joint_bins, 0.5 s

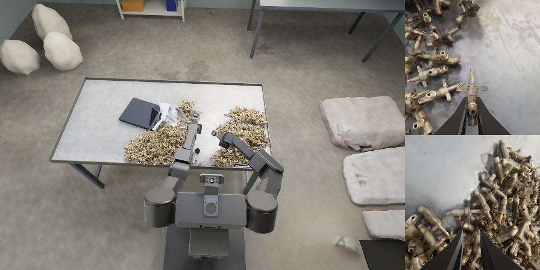R joints -49 21 61 -74 -29 19 69, 540 -96 77, 39 4 -92, 84 -42 34, 20. L joints 45 6 -8 39 1 5 -50, 661 112 41, 56 -3 -83, -7 -100 -2, 12. Camera -194 29 1373, 52 2 -86, 5 -100 1

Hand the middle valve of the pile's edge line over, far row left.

130 124 129 139 131 124 123 53 133 130 118 111 141 146 139 0
